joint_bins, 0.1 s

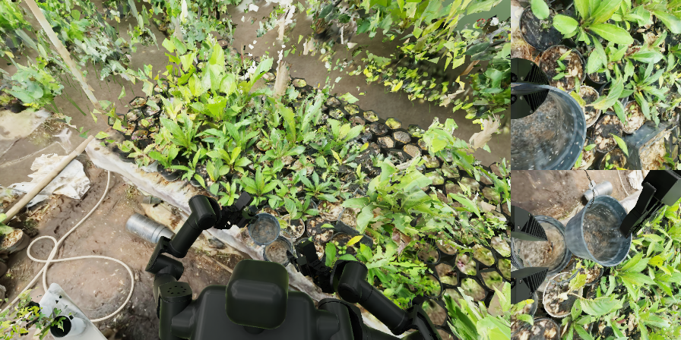R joints 19 -66 -6 -157 -86 51 -33, 314 -139 310, 61 44 -67, 58 -81 0, 33. L joints -39 28 -26 -116 71 89 17, 465 35 288, 38 -53 -76, -74 -66 9, 4. Camera -86 -2 1504, 56 4 -83, 8 -100 1

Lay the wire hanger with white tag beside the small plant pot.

97 141 151 135 115 141 114 88 133 128 135 129 134 128 140 0
